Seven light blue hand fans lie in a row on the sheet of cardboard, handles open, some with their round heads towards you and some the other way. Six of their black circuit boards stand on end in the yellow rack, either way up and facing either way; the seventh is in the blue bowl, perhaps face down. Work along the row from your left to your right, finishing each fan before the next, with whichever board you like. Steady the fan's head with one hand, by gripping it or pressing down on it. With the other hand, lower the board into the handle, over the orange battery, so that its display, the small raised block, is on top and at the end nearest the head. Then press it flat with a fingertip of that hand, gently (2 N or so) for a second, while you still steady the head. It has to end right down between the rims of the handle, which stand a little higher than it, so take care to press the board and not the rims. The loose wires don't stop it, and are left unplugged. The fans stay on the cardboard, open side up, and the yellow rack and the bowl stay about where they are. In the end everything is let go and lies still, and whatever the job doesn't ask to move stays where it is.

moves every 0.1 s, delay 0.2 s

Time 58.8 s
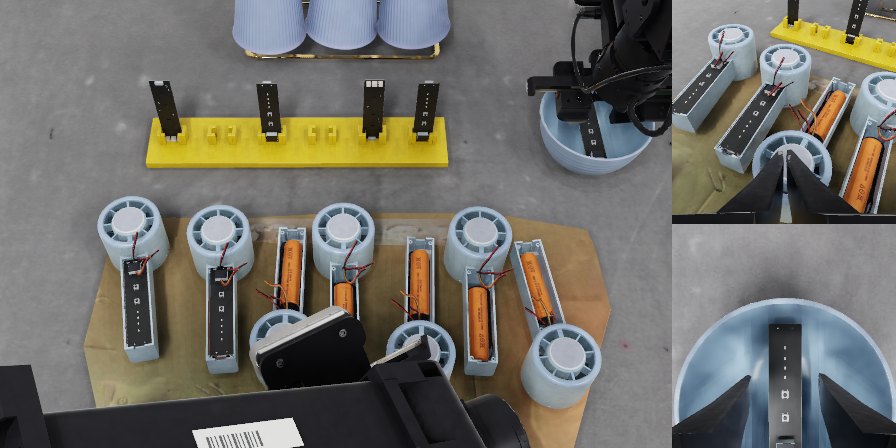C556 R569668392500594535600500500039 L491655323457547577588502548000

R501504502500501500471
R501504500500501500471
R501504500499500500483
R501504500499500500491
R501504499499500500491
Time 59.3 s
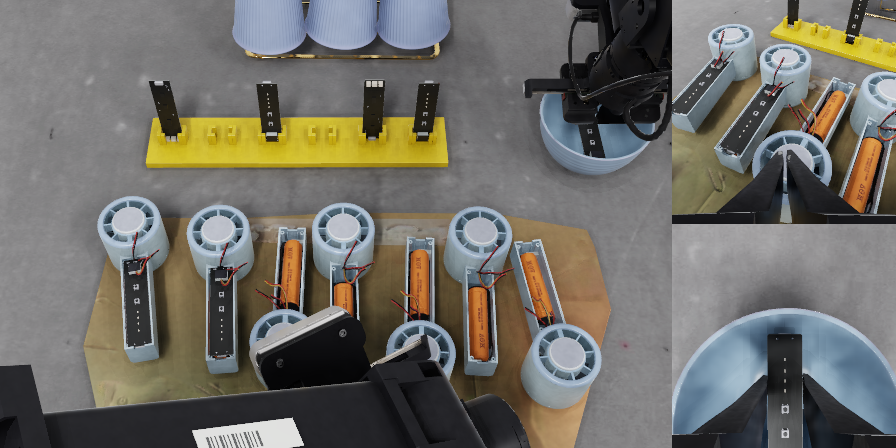C556 R569669393499593536600501500019 L491655323457547577588502548000

R501504499499500500491
R501501499
R501498499
R501494499
R501490499
R500483500
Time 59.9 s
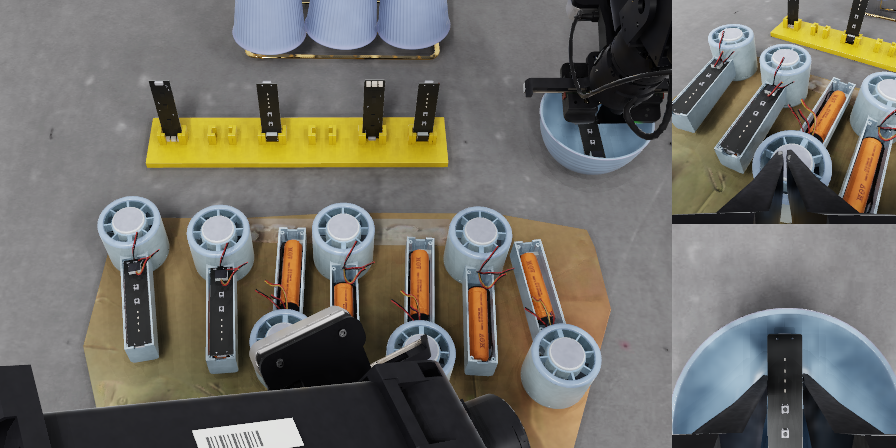C556 R569668393499594535600501500019 L491655323457547577588502548000

R500480500
R500487499
R500495498
hold
hold
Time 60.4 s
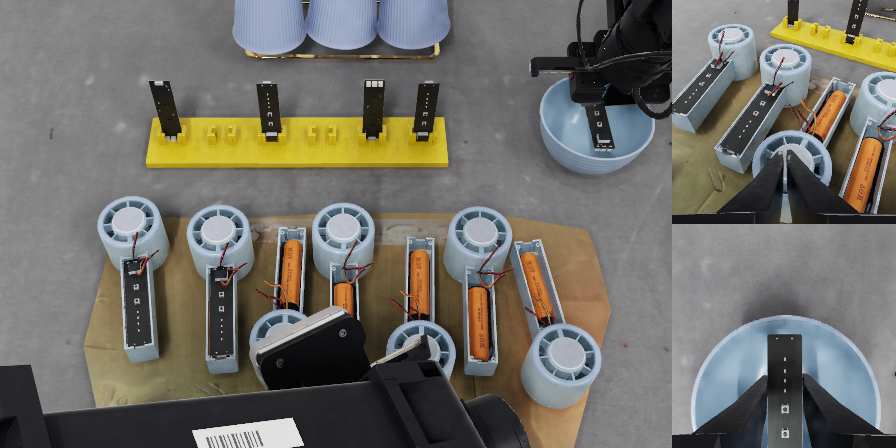C556 R569662393499594535600501500019 L491655323457547577588502548000

R500498500
hold
hold
R500498501
R500498500
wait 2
R500498501
hold
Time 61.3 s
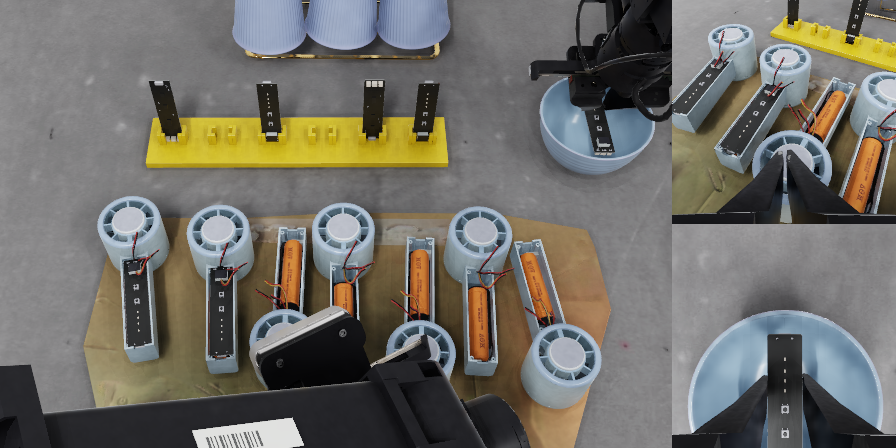C556 R569663393499594535600501500019 L491655323457547577588502548000

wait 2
R500490498
R500481495
R499472485499500499490
R499467477
R497470467498501499490
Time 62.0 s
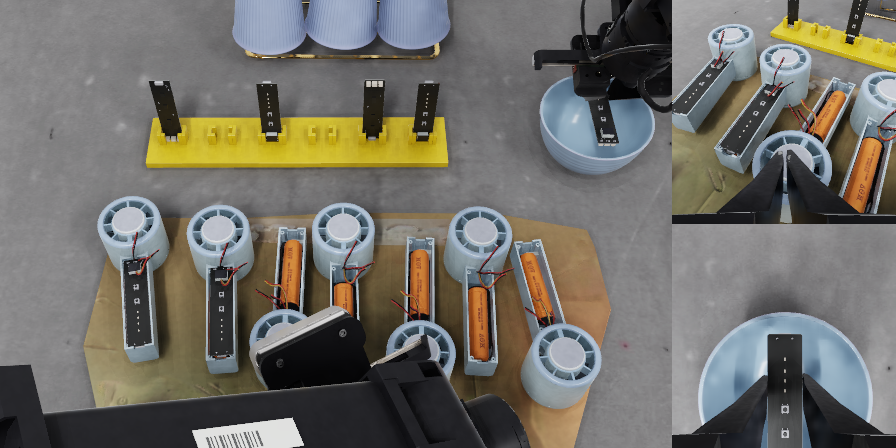C556 R569656391499593536600501500019 L491655323457547577588502548000

R498476461
R498490463
R498499467
R498512469500501499490
R498518471
